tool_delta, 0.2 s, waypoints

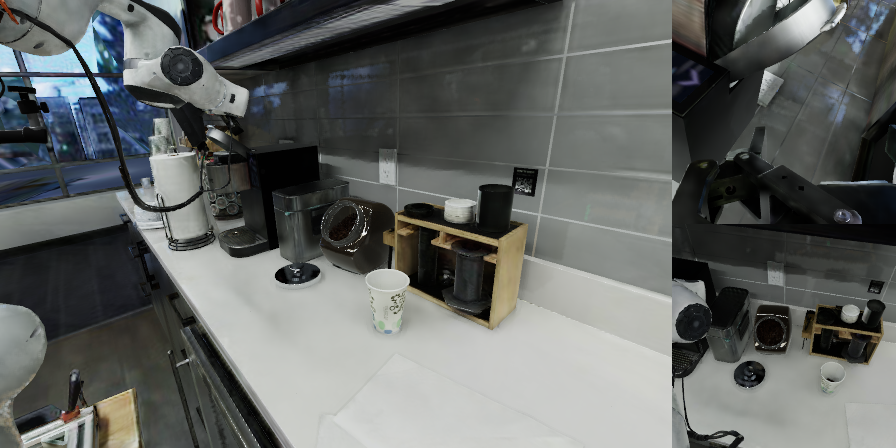R -305 1 987, -8 25 96, -44 -88 19, 88. Camera 445, -2 34 94, 100 6 0

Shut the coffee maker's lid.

R500500500
